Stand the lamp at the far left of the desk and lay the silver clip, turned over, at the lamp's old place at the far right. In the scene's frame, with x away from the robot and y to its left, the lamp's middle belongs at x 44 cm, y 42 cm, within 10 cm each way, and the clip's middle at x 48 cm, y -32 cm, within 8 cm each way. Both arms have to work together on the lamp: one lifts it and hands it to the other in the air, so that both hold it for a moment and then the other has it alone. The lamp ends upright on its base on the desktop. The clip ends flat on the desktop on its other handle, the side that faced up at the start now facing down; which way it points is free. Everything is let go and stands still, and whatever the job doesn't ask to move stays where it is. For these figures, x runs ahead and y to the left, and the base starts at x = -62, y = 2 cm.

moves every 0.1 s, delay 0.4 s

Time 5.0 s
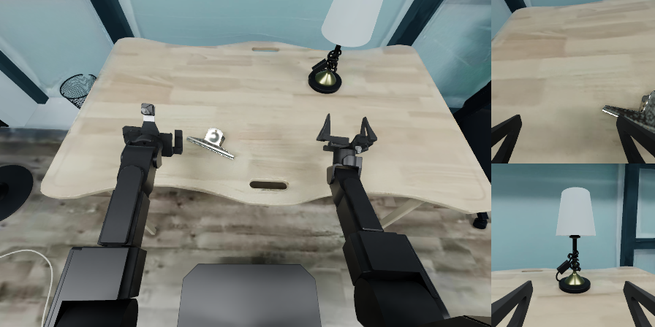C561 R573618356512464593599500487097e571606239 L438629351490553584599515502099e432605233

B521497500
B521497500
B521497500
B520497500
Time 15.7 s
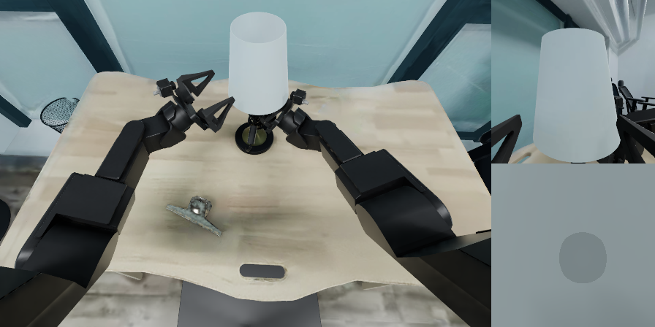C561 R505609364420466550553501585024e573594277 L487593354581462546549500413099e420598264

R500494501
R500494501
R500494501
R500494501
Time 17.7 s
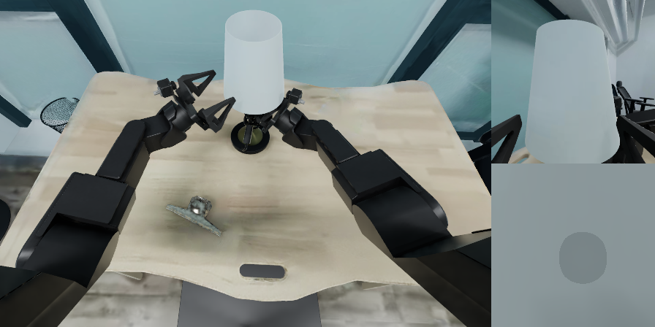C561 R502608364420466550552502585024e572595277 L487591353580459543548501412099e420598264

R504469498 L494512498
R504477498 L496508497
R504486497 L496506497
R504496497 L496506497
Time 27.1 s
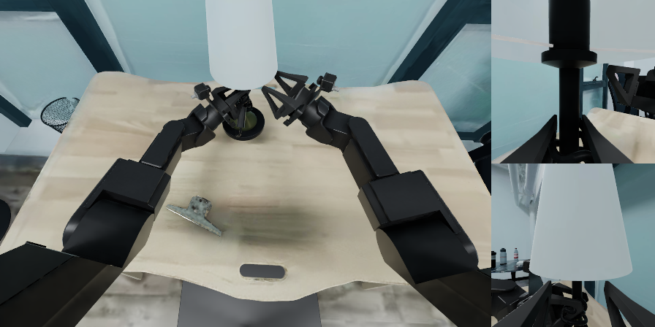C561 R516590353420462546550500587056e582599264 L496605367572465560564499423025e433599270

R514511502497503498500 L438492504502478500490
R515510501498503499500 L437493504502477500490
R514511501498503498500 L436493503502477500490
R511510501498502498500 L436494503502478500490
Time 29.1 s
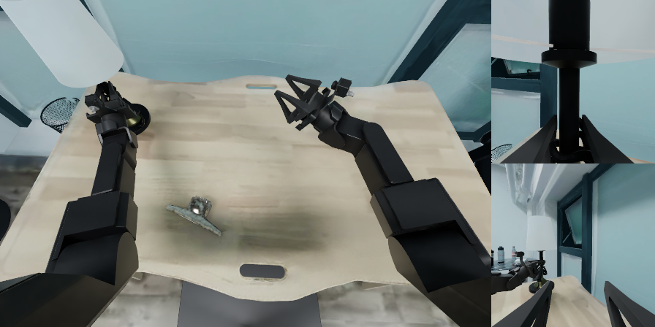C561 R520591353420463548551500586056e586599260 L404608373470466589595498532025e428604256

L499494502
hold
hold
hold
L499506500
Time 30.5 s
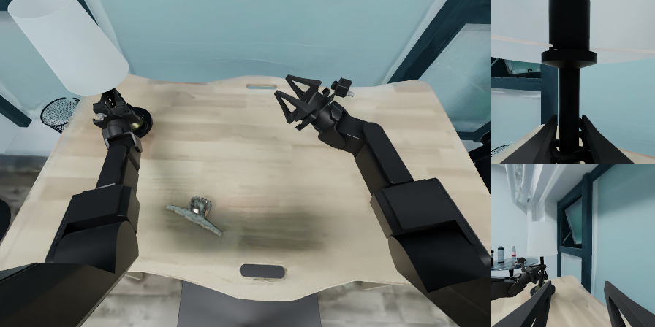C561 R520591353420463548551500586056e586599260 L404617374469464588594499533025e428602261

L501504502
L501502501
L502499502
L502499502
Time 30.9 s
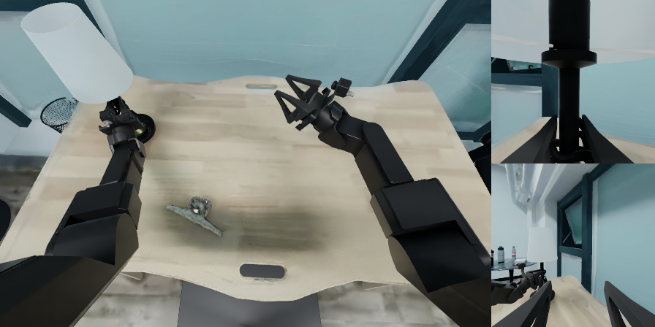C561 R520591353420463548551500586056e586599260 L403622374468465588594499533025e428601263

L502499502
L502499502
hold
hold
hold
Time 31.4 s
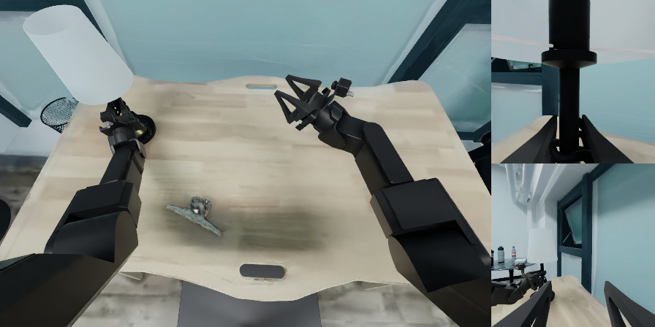C561 R520591353420463548551500586056e586599260 L404623374469466589594499533025e428601264

hold
L500508500
L500515500
L500516500
L500515498497500499490
L501514495497500499490
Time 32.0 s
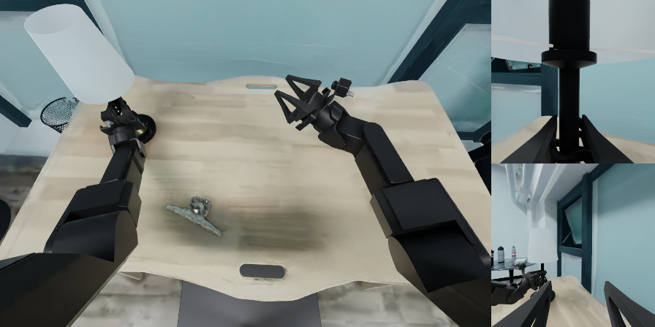C561 R520591353420463548551500586056e586599260 L404623375470463588595499532025e427600266

L501514495496500499490
L501514495496500499540
L501515495497500499540
L503512487497500499540
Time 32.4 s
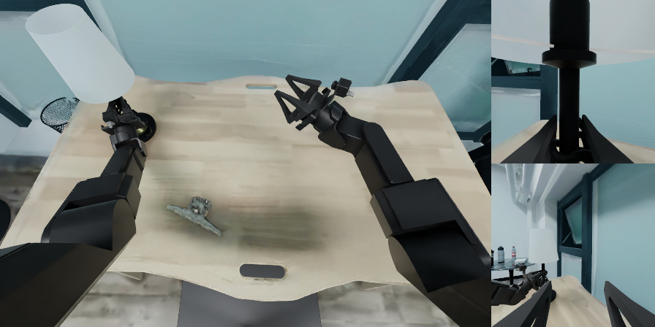C561 R520591353420463548551500586056e586599260 L404623376470462587595499532025e427598269

L506511480496500498539
L513506462498500499524
L518510450497500499511
L529508442496501498500
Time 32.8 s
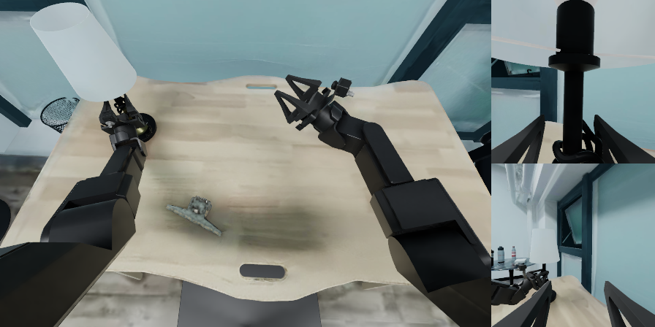C561 R520591353420463548551500586056e586599260 L403621376470462588595500532072e427601263

L531504441493502497500
L537504442486506498500
L542509445478510500500
L547511450475513501500
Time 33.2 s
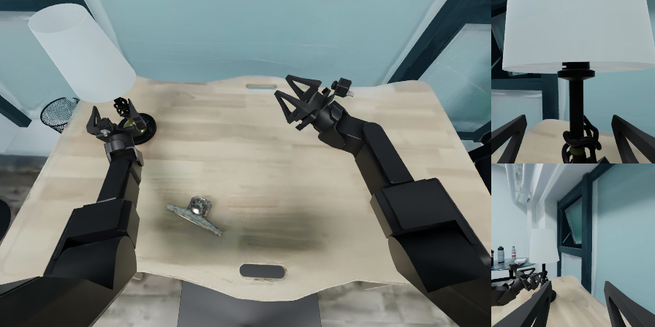C561 R520591353420463548551500586056e586599260 L409621360472466590595502530089e429607244

L549512456473514501500
L546511457472514501500
L541510457472514502500
L539511456472513502500
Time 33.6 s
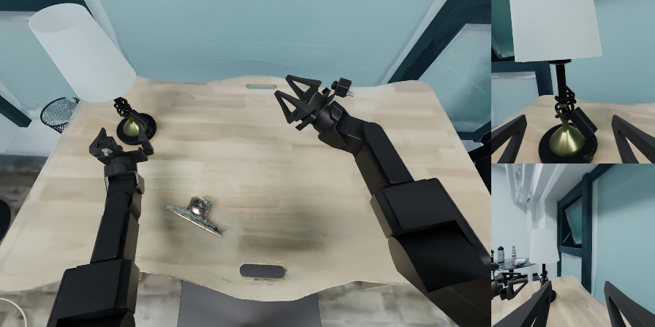C561 R520591353420463548551500586056e586599260 L424625342485498599598510515089e430610220

L541512456472513502500
L543512456472514501500
L542513456472514500500
L540514458472513501500
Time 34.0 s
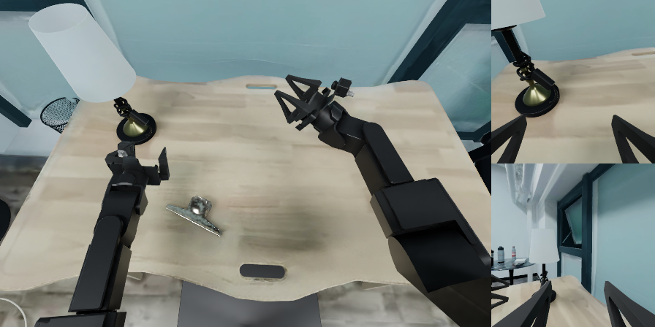C561 R520591353420463548551500586056e586599260 L440629328503539592598515490089e426607208

L539515459473512501500
L533511466478510500500
L528508474482508499500
L520505484488505499500
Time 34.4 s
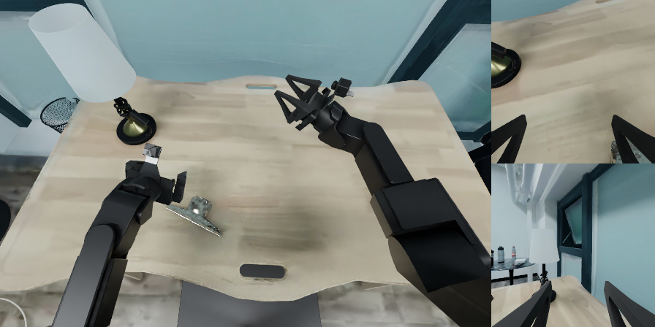C561 R520591353420463548551500586056e586599260 L455633313517572567594509466089e424606206

L515505488492504499500
L510506490494502499500
L507505493496500498500
L505504494497499498500
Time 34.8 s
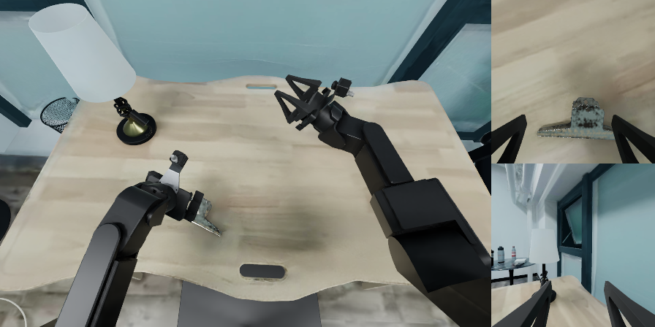C561 R520591353420463548551500586056e586599260 L464635304521585548590503456089e423606209

L504504494
L504504494
L504504494
L504504495
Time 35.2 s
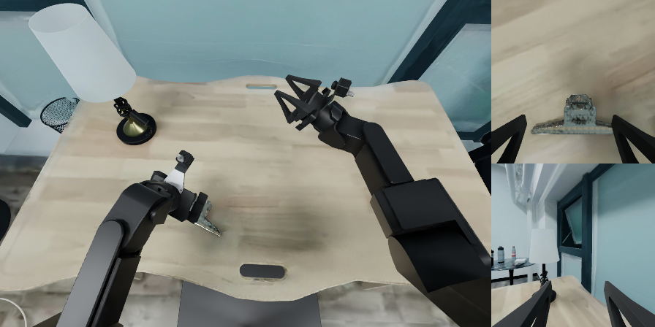C561 R520591353420463548551500586056e586599260 L465635304522586546589502454089e423607210

L503504495
L501503496
L500503496
L500503497
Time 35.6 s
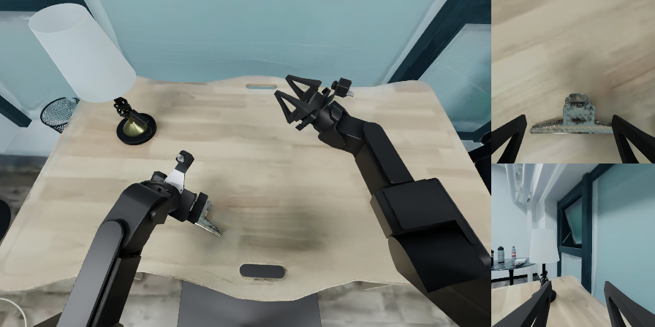C561 R520591353420463548551500586056e586599260 L465635303522586546589501454089e424607210

L500503497
L499502498
L499501499
L500501499
hold
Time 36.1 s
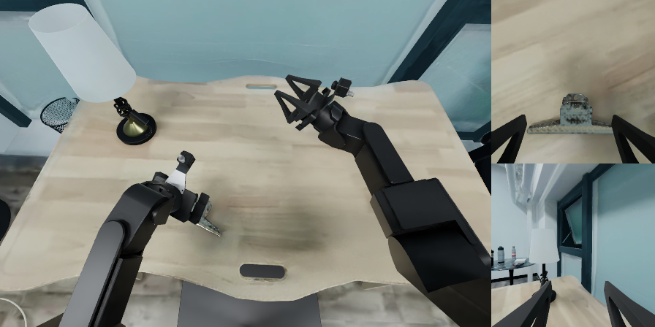C561 R520591353420463548551500586056e586599260 L466636303523586545589500455089e424607209

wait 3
L501507501501500500491
L502515501500501500491
L503526499498500501495
L504531499
L507533497
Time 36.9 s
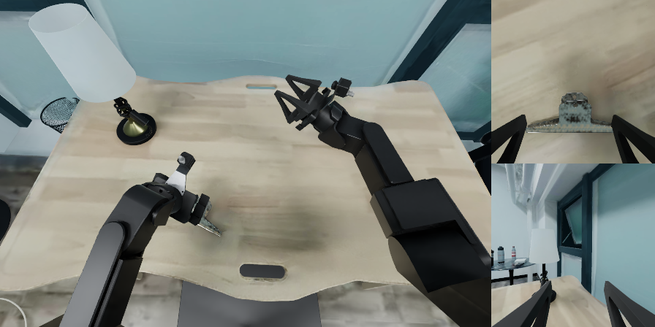C561 R520591353420463548551500586056e586599260 L466636303524586546589500455082e425607209

L506533497
L504528497
L505522497
L502512499
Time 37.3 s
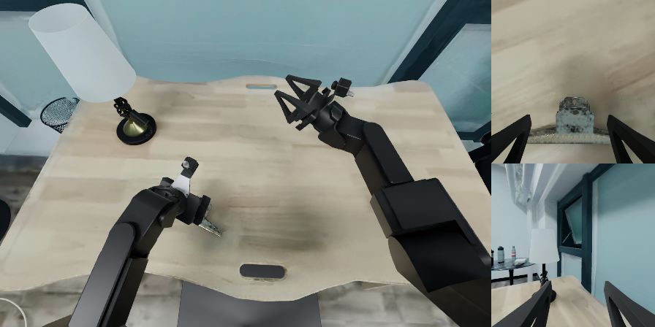C561 R520591353420463548551500586056e586599260 L467645304523585546589500455079e426607209

L502506499
L502502501
L502502501
L502502501
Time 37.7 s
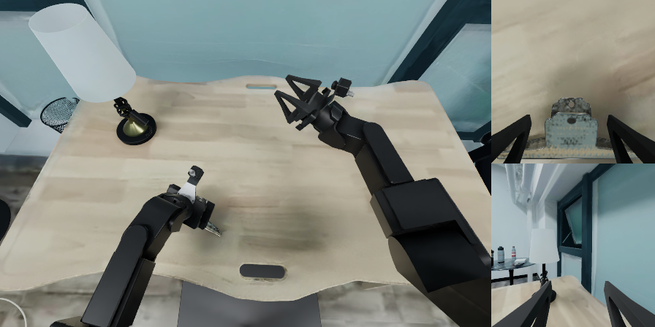C561 R520591353420463548551500586056e586599260 L468653303523587545589499455079e427608209

hold
L501499502
hold
hold
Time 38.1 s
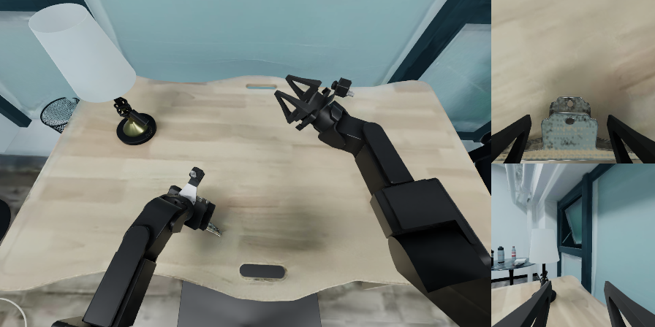C561 R520591353420463548551500586056e586599260 L468653303523587544589499455079e427608209

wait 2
L500499501501500500460
L500500501501500500460
L500500500500500500460
L500500500500500500460
L500500501500500500460
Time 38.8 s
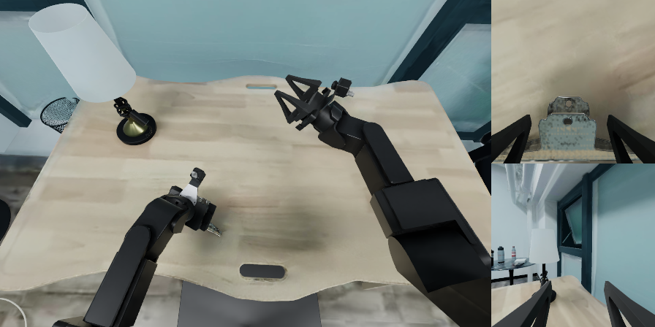C561 R520591353420463548551500586056e586599260 L468654303523587545589500455065e427608209

L500500500500500500460
R502501498497499501529 L500491501
R504503496494499502529 L500484500
R509506494489498504517 L502467504500500496490
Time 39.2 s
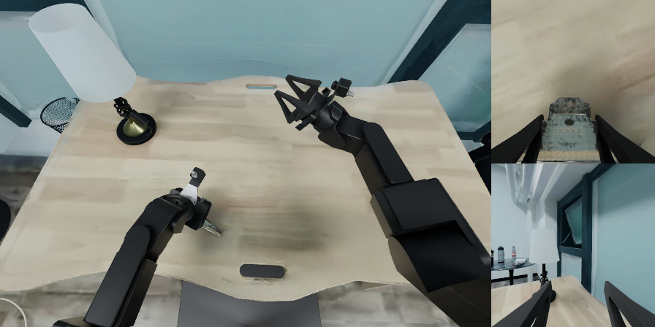C561 R520591353420463548551500586056e586599260 L468653303523586545589500455052e427608209

R513510491484497505500 L505452509501499493490
R516513489479496505500 L509450523500496485490
R519514487476495507500 L515454533498494474490
R519517484475494507500 L515466537496493473490
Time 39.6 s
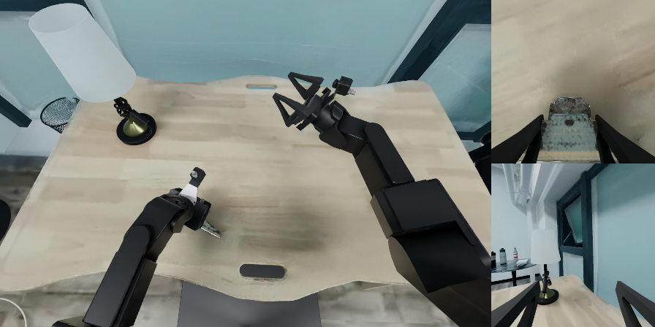C561 R521592352420465549549510587082e587600259 L470651301525588540589496454052e428608210

R517517483474493506500 L513478533493492473490
R512517481474492506500 L515487530490493472490
R507515479475492507500 L516487530491493472490e508503528
R501515479475491507500 L515485532491493472490e505501528
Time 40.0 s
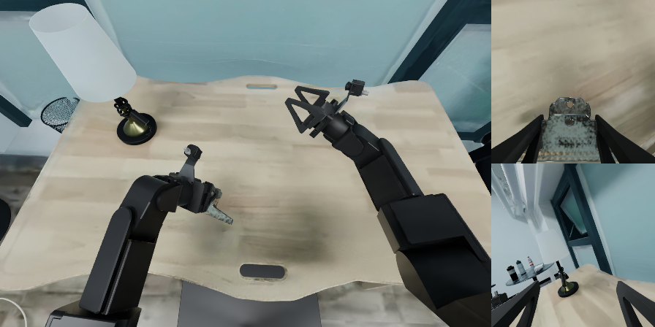C561 R530596348421473555540545580082e591601252 L478633309550579537584466459052e431610217

R496515479474491507500 L514487530491495473490
R489515481474492507500 L516486530491494472490
R483514480475492508500 L518486530490493471490
R478514481476492509500 L516486529490493472490e511499523
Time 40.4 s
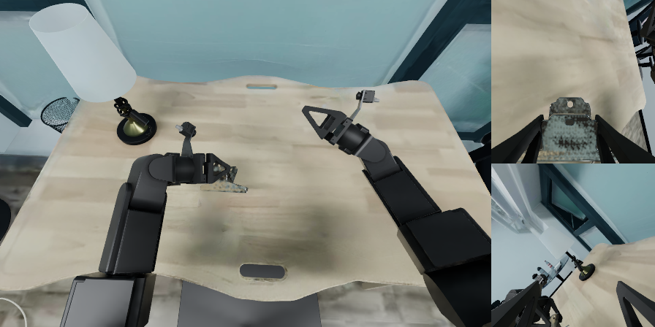C561 R535604342417486554525578558082e598599246 L487627319577556531564428473052e438612227

R477514482478492508500 L514486529491494473490e506498523
R479511485482494507500 L512492521493497481490
R480508488485495506500 L510493519494497483490
R483504490490496505500 L509492514496497486490e503498511
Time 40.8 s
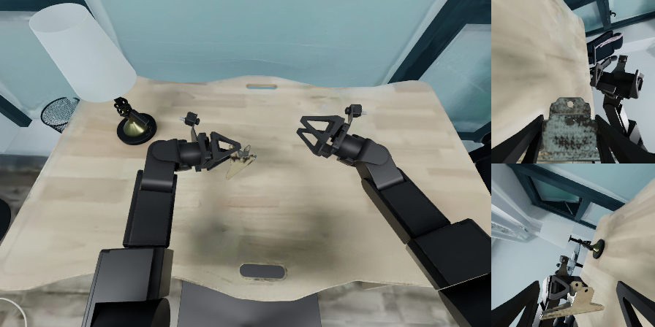C561 R531613336413498549509598520082e601598243 L497619332592519533523403491052e445612237

R485500492494497504500 L501494513497497491490e494498510
R487497495497498504500 L498499505
R489497495499499503500e491506497 L493500503
R490497496 L493499503
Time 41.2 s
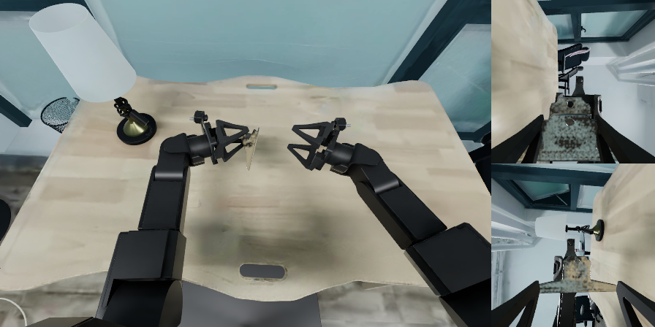C561 R527617333411503545504600502082e601598242 L502616337593501536501400499052e448612241

R490497496 L493498503
R493496498 L492498503
R493496499 L493498503
R494497499 L494497503
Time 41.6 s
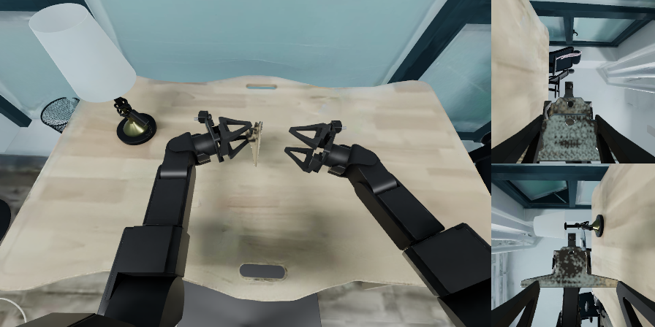C561 R525618331410503543502600498082e600599242 L504616338594499535499400501052e448612243

R497498499 L497497502
L498498501
hold
hold
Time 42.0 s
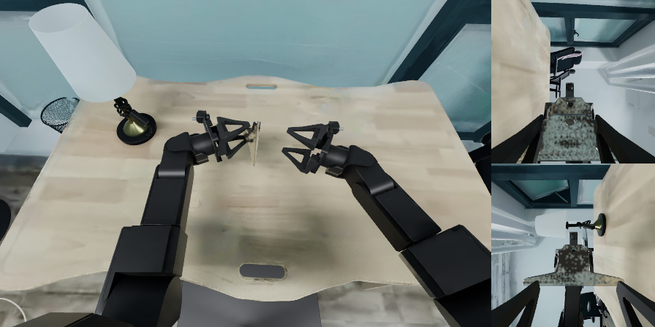C561 R524617331410501543500600499082e599600241 L502616338593500536499400501052e448612243

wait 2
R492500503500499500500
R484500506
R472498513500498501500
R466498518500497500500
R466498520500498500496
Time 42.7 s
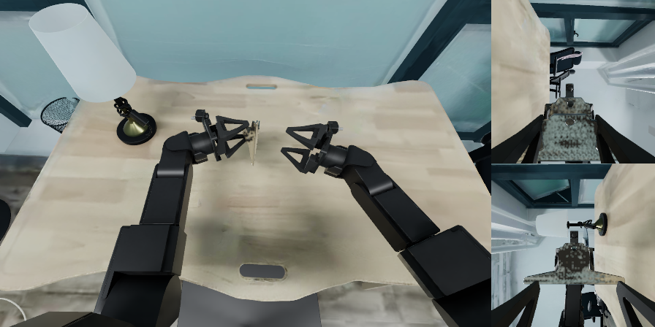C561 R522617331410501543501600499082e597600243 L502616339593500536500400501052e447612243

R470500516e475505520
R478504511e480504513
R484502510
R494501508
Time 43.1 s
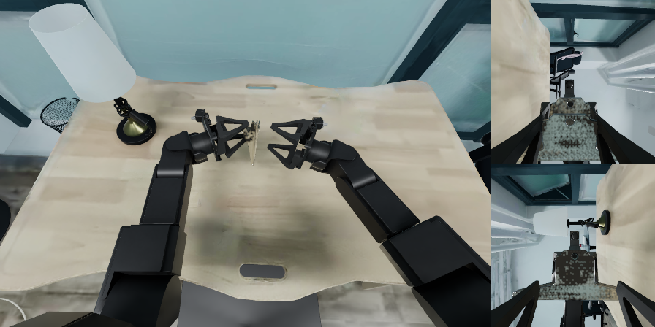C561 R510616336408500540500600499081e590602248 L502616339593500536500400501052e447612243

R499500506
R500501503
R500501503
R500501503
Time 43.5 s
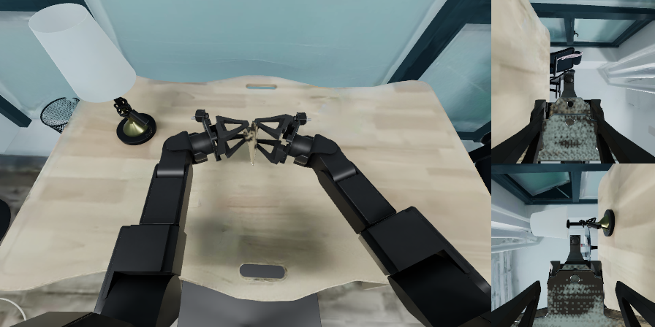C561 R505616339408500540499600498080e585604251 L502616339593500536500400501052e447612243

R500501502
hold
hold
hold
hold
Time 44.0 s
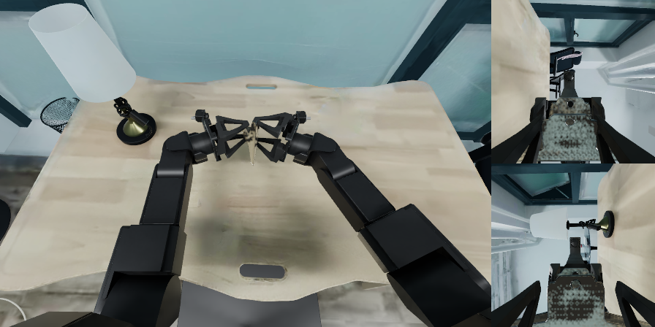C561 R505616339408501540500600498080e585603252 L502616339593500536500400501052e447612243

hold
R500500500500499500460
R500500501500499500460
R501500501500500500460
R501502500500500500460
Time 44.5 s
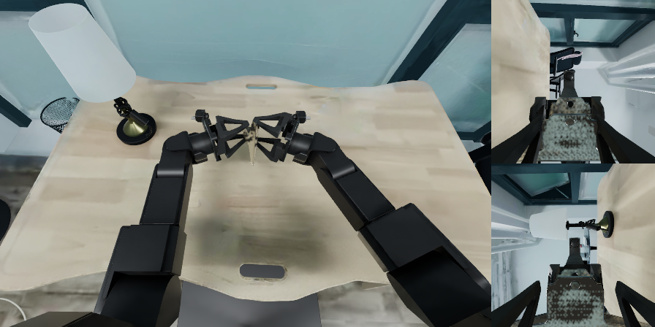C561 R505617339408501540500600498073e585603253 L502616339593500536500400501052e447612243

R501501499500500500460
R501502499499500500460
hold
hold
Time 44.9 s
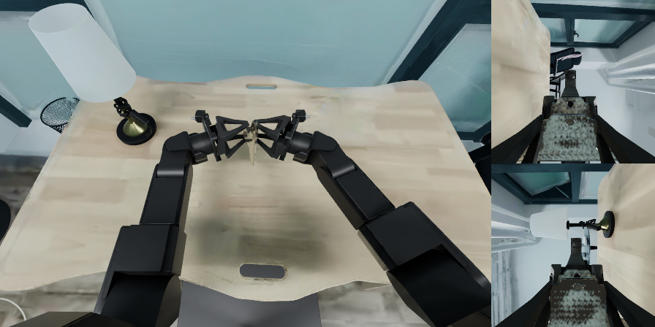C561 R505616340408500539500600499053e585603253 L502616339593500536499400501052e447612243

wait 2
L501499500501500500529
L501499500501500500529
L500500500500500500525
R499497500 L500501500499500500506
R499497500
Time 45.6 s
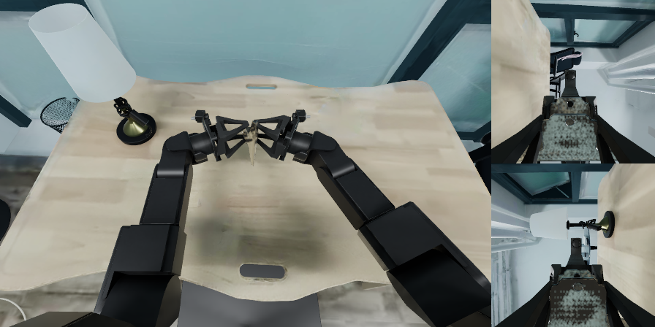C561 R505616340408501539500600499053e585603253 L502616339593500536499400500055e447612243

R499498500
hold
L494500497
L488500495
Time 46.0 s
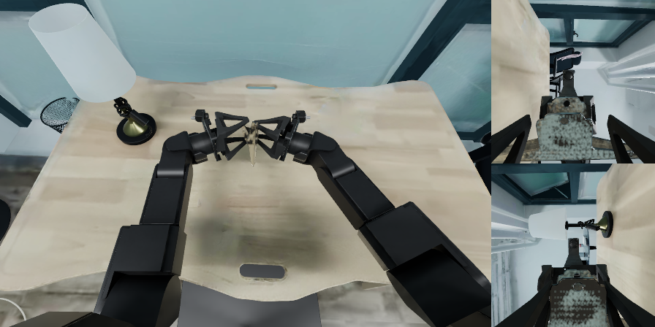C561 R505617340408501540500600498053e585603253 L502616339593500536499400500080e447611243

R507499497 L475502490
R514499495 L464504486e472499483
R528500496501501496490 L460508482e469499479
R543505499501503491490 L464512480498500503500
R553509513503506482490 L477507484
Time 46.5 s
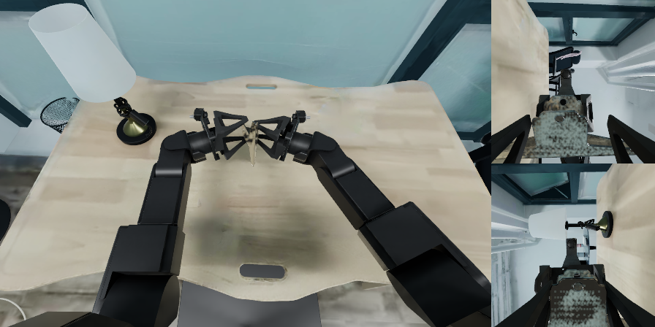C561 R505617340408501539500600498053e586603252 L499613338594498535499400498080e444611242

R553511524504508475490 L483505490
R551509530505509473490 L490505493
R550502535507508472490e521481515 L494506494e487498494
R548504534506507472490e516482517 L496506494e487497494
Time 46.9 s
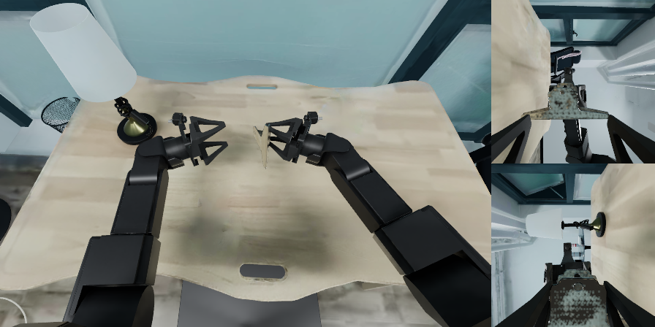C561 R520622340412518544518598497053e595599251 L485614333594500535500400499080e435611238

R547508533505509473490 L498510492
R552509535505509471490 L502508493
R553512534503508471490 L503508493
R553513534503509471490 L503506494
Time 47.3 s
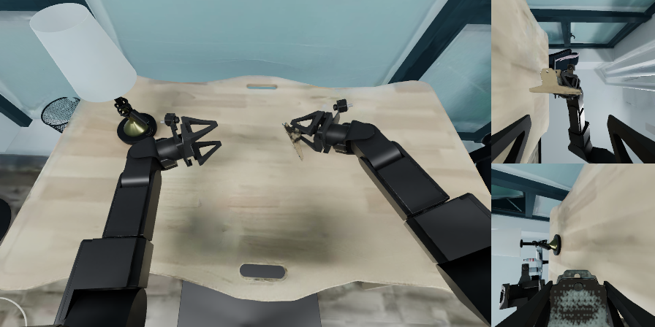C561 R538627351428544554552586498053e603593255 L483614333593499536500400498080e433610237

R554514534503510471490 L502503497
R553514532503509472490 Le492498500
R554515532503509471490 Le492498500
R550515530502509474490 L498503499
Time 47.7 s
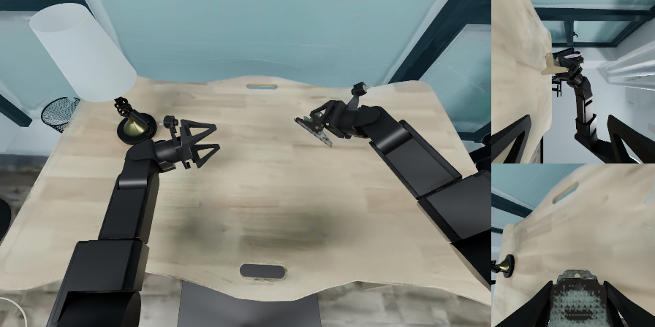C561 R561632366464567565585553492053e606585264 L483615332593500536500400500080e431610237

R543515527501508477490e482494525 L497501501
R527519522501506482490e476499523 L497500501
R517524516500506488490 L498500501
R512528508499503492490
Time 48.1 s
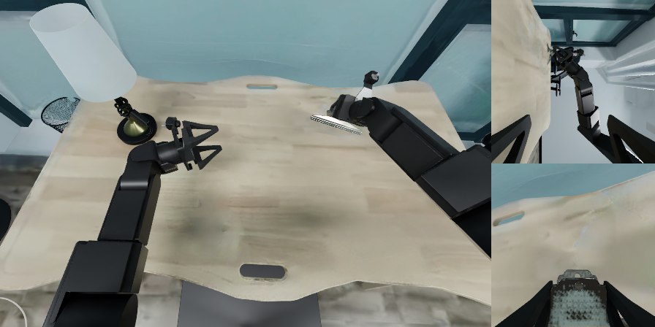C561 R581637376497571570597520484053e604581272 L484615332593499536499400500080e430610237

R507529503499502497490
R504525500
R500519500
R498509503
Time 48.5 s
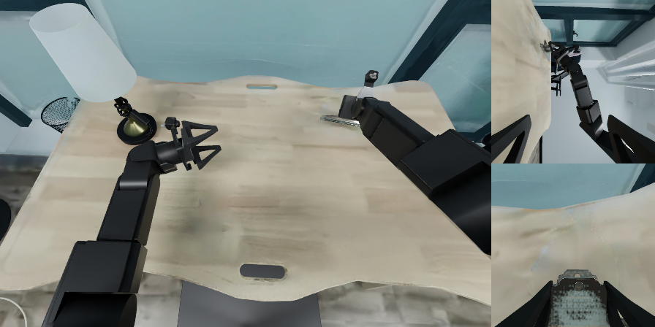C561 R591646383516568572597501477053e597580280 L483615332593500536500400500080e430610237

R498505503 Le494498500
R498502503 Le494498500
R496500503
R495498504 L502499500
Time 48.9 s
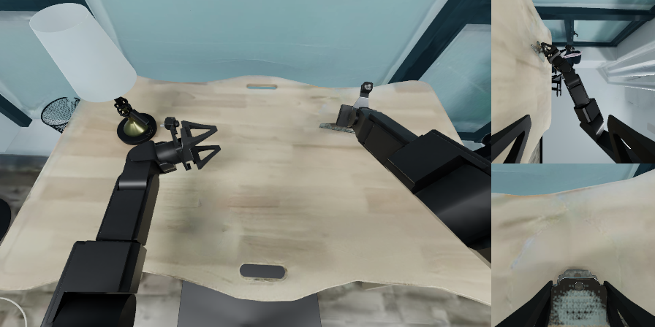C561 R592652382518569570597499476053e593580282 L483615332593500536500400500080e429609237

R495498504 L502499500
R495498503 L502499500
R495497503 L502500500
R495498503
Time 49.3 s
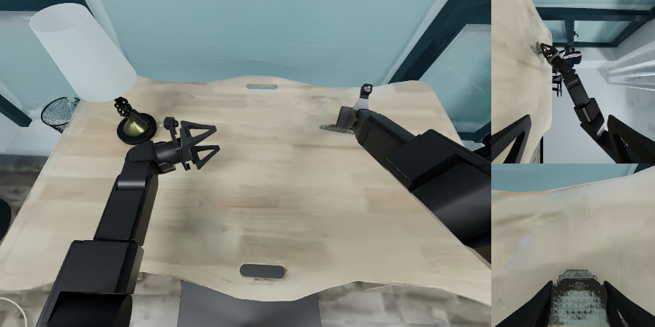C561 R592654382518569570597499476053e592580283 L483615332593500536500400500080e428609237

R496498502
R498499501
hold
hold
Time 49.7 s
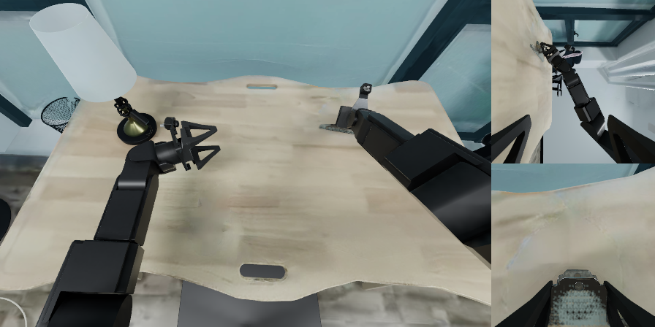C561 R591653382517569570597499476053e592580283 L483615332593500536500400500080e428609237

R501500500500500500533
R501500500500500500533
R501500500500500500529
R501500499499500500510
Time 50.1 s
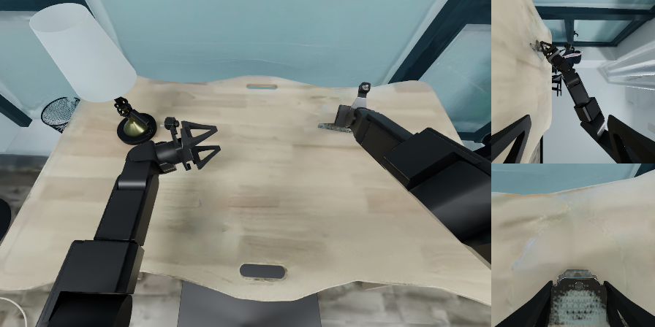C561 R591653383517569571597500477053e592580284 L483615332593500536500400500080e428609237

hold
hold
hold
R501493495
